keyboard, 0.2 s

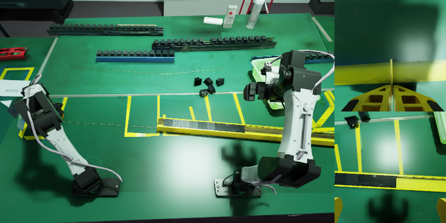R 370 593 463, 3 88 48, 100 -1 -4, 94. L -563 894 523, 1 100 -5, 7 5 100, 1. Camera 907, 1 84 55, 100 -1 0

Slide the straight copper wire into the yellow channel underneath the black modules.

L> s1 x1
